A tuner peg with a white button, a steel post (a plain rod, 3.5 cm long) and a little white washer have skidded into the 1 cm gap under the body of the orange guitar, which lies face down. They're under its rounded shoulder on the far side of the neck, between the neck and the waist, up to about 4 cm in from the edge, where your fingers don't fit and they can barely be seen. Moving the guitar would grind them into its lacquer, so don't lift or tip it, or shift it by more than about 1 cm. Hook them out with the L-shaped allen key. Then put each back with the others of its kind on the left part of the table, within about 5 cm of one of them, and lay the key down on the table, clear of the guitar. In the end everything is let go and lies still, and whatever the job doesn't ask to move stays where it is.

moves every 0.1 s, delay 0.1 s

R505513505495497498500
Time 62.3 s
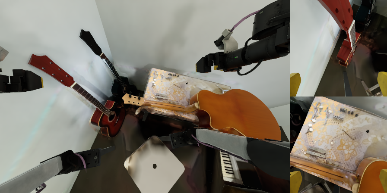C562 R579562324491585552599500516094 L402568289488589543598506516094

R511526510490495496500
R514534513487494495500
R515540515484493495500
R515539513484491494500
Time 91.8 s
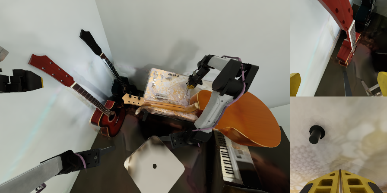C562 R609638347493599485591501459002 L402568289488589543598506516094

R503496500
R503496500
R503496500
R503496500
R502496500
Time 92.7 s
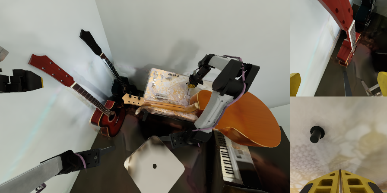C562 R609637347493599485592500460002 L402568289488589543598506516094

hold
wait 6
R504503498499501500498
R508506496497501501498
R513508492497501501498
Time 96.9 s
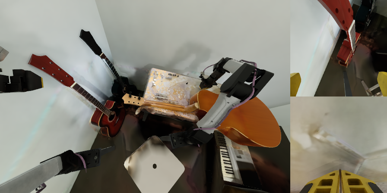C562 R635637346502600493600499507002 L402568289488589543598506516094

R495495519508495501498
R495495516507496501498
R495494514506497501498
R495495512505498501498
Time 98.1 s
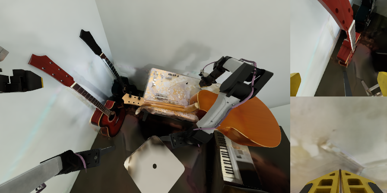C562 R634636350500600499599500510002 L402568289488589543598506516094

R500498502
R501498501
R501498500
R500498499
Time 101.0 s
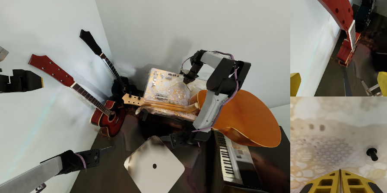C562 R599634355507599488588500548002 L402568289488589543598506516094

R493513499493495496498
R496519496492497497498
R498522495491498497498
R500523496491499497498
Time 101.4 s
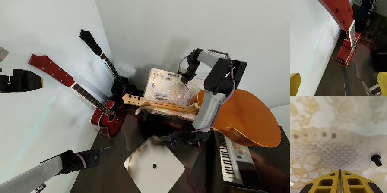C562 R596634355509599488586498552002 L402568289488589543598506516094

R500522497492499497498
R499522497493499497498
R500519496493500498498
R501517496494500498498
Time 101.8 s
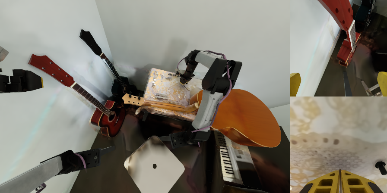C562 R595637356511598485585499553002 L402568289488589543598506516094

R502515497494500498498
R502514496494500498498
R502514496494500498498
R502515495494501498498
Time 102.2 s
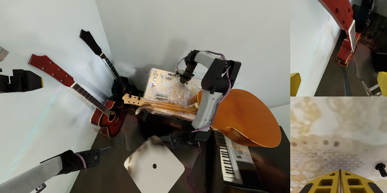C562 R595637356511598485585499553002 L402568289488589543598506516094

R501514495495501499498
R501508496496501499498
R501501498
hold
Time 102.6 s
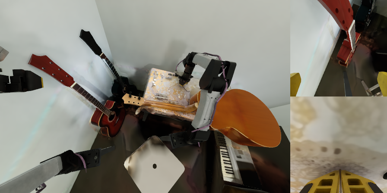C562 R595641355512597480585500553002 L402568289488589543598506516094

hold
hold
hold
R500500501501500500514
R500500501501500500512
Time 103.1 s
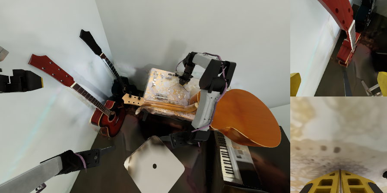C562 R595641355512597480585500553004 L402568289488589543598506516094

R500500501501500500509
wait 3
R509483498
R519465495500501500500
R531465489500505500506
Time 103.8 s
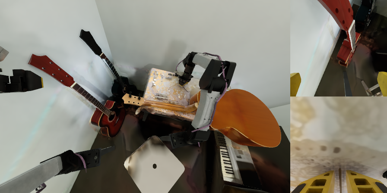C562 R596640354512597479585501553013 L402568289488589543598506516094

R542469485501508500506
R546478479500509500500
R545484477500509500506
R542488477499508500506
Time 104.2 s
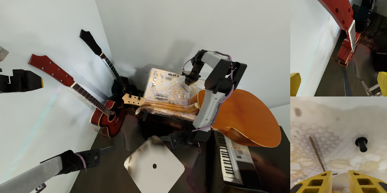C562 R610635350510597478590500543021 L402568289488589543598506516094

R539489479500507500500
R540488481501507499506
R540488481501507499506
R538488484502506499500
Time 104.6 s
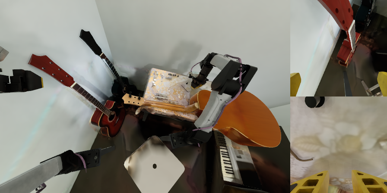C562 R622636344507597475594502533030 L402568289488589543598506516094

R529488488502504499500
R524490490502503499500
R520491493
R518492494
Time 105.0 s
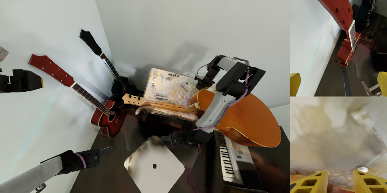C562 R630635340506596474596502528030 L402568289488589543598506516094

R518493495502501499500
R517494496
R515495497
R515495498
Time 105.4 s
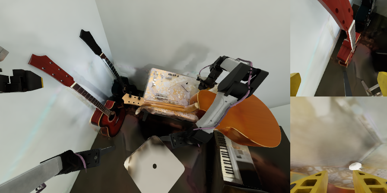C562 R633635338505596474596502526030 L402568289488589543598506516094

R515496498
R515497497502500499500
R513497498
R510497500
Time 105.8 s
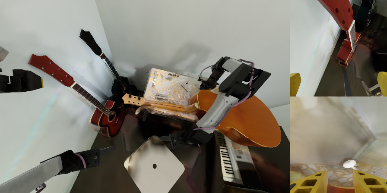C562 R636636337506597475597501526030 L402568289488589543598506516094

R507497501
R506497501
R506497501
R506497501
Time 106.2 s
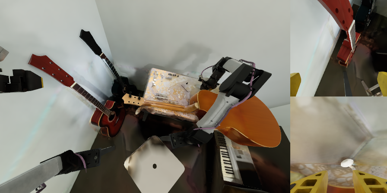C562 R637636337506597475597501526030 L402568289488589543598506516094

R505497501
R504497501
R503497501
R501498501
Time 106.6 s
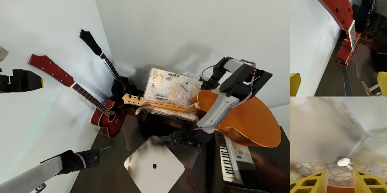C562 R638635337506597476596501526030 L402568289488589543598506516094

hold
hold
hold
R502505500501500500500
R504509500
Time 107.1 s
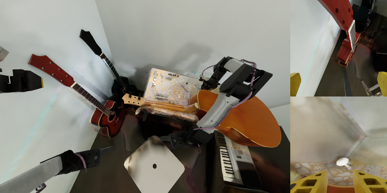C562 R638635338507597476596500527030 L402568289488589543598506516094

R506512500502500499500
R504514498
R502513498
R500511497
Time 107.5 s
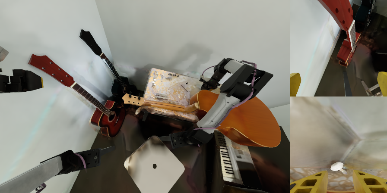C562 R640637338508597478596498526030 L402568289488589543598506516094

R498512494498500501500
R496513491497500502500
R497510491497501502500
R497508493
